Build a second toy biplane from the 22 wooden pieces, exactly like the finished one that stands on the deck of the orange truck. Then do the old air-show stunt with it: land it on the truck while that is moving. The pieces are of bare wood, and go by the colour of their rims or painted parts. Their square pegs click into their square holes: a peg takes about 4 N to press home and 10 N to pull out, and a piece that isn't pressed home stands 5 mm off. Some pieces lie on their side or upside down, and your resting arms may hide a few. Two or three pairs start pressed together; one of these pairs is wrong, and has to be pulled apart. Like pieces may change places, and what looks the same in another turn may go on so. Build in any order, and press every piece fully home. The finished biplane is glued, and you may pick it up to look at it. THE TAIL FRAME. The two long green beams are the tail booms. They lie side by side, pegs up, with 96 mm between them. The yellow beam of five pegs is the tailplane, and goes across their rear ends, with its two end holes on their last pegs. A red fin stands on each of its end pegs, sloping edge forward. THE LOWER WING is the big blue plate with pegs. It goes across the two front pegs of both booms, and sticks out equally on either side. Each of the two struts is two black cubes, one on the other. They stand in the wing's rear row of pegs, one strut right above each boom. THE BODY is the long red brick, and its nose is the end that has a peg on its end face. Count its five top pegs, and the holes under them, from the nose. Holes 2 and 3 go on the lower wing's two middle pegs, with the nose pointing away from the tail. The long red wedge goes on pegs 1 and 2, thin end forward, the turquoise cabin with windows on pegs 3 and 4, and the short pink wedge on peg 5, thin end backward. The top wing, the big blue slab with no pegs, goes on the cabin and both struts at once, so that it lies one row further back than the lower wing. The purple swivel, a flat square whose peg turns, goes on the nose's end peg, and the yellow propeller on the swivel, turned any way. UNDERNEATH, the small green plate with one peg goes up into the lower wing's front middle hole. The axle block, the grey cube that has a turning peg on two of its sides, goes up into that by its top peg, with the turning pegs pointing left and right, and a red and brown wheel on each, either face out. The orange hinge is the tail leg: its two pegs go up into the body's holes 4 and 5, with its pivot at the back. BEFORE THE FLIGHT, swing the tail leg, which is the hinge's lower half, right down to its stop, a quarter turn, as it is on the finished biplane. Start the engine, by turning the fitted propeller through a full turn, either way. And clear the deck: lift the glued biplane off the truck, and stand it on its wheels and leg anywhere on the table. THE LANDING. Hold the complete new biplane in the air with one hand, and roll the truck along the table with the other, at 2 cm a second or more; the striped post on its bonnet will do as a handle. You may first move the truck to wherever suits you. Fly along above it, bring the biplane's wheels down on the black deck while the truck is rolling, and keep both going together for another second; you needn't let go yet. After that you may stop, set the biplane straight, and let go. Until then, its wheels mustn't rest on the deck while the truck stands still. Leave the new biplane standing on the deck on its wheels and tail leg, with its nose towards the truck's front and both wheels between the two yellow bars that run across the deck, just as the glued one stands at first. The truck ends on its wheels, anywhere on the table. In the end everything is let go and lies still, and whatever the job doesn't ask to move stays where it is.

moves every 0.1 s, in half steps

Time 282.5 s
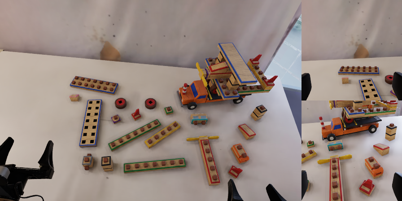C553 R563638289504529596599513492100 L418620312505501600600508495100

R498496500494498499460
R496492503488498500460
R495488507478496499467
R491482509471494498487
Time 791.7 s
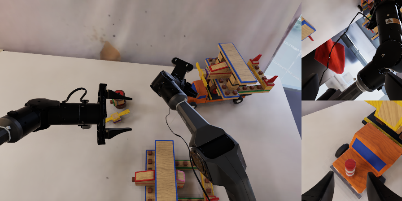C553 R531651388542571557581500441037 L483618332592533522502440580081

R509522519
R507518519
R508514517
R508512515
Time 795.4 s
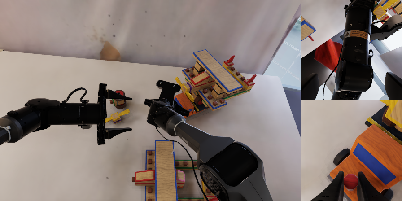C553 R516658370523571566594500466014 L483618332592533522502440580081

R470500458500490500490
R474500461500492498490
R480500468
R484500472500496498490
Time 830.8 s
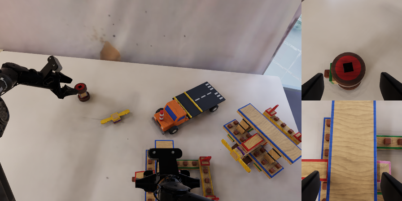C553 R508650299500587550600500500071 L417656392560570538553501415069

R504516514
R502514514
R504514514
R504514514
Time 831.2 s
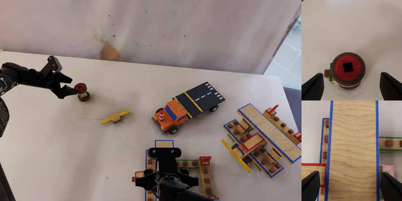C553 R508653300500587550600500501071 L417656392560570538553501415069

R504514512
R503508510
R503504508
R505500505
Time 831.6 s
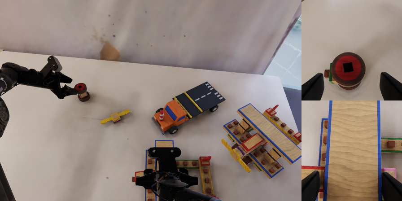C553 R508654301500587550600500501071 L417656392560570538553501415069

R505500503
R505500503
R505500503
R503500504
hold
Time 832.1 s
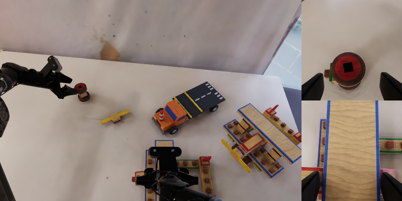C553 R508655302500587550600500500071 L417656392560570538553501415069

hold
hold
hold
R500498500502500500460 L499480508504500501483
R498496500502500502460 L496460517511500505483
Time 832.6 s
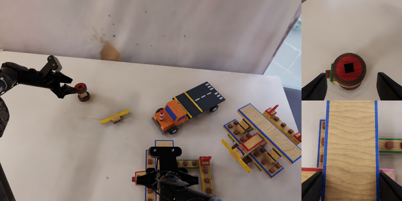C553 R508655302501587550600500500063 L417656392560570539553501415061

R498496500502500502460 L490460517510494513491
R498498500502500502460 L486468516507488519500
R500478500502500500460 L476490513500478528500
R500458500 L469510512496470533500
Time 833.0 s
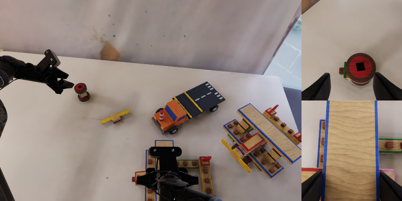C553 R508654302501587550600500499063 L413651395549575544558510419052

R503434508495504509490 L467520509495466535500
R506410513490508515490 L464520505497464535500
R503390522490508530490 L463510507503464534500
R497380525491504538490 L465500509509466533500
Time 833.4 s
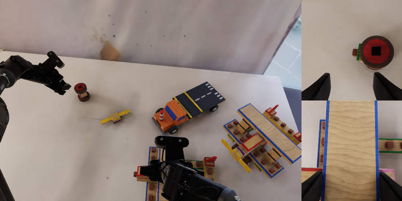C553 R511646303499591542600505492063 L407654395525584549568521430052

R495402519494500533490 L475496509509476525500
R489400520499496534490 L481488511513480522500
R487394520503496538490 L484480512519480524500
R487396520505496538490 L488478514519482520500
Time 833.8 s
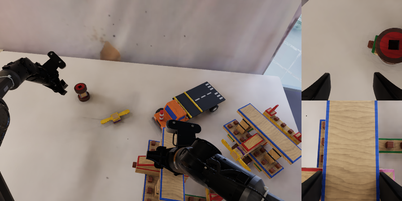C553 R512636306487592536598519489063 L403653396507583556572535439052

R485386522512494541490 L495468519525486521500
R487378522514492544490 L503458520531488520500
R486386518516492540490 L506460517528490516500
R492382515518490544490 L523446521536496513500
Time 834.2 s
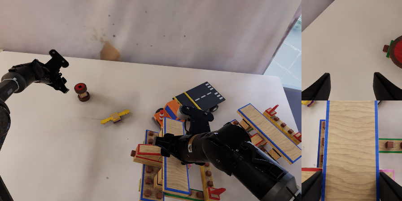C553 R513626308472589536594534490063 L403649398495575566571549449052

R497378510519490550490 L537436523542502512500
R505388503519488554490 L559430520545510506500
R506398497521488554490 L575428516545516502500
R499416496522490543490 L566440511536514499500
